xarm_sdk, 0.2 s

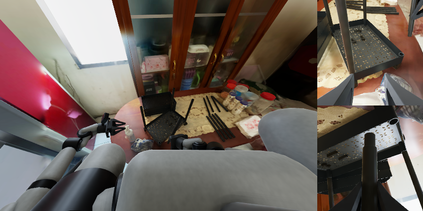R 297 -15 169, 58 37 -72, -31 92 22, 15. L 357 280 206, 27 -93 -25, -96 -28 1, 33. Base. Camera 65 60 691, 70 1 -72, 1 -100 0
right.set_servo_cartesian([297.1, -14.6, 169.2, 162.7, 40.9, -173.1])
right.set_gripper_position(145)
left.set_servo_cartesian([357.3, 280.4, 205.8, 178.5, -75.5, -72.4])
left.set_gripper_position(309)
base.move(0.0, 0.0, 0.0)

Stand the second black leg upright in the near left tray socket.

right.set_servo_cartesian([296.3, 2.3, 170.5, 168.6, 42.8, -167.8])
right.set_gripper_position(0)
left.set_servo_cartesian([357.3, 280.1, 205.9, 178.5, -75.3, -72.4])
left.set_gripper_position(325)
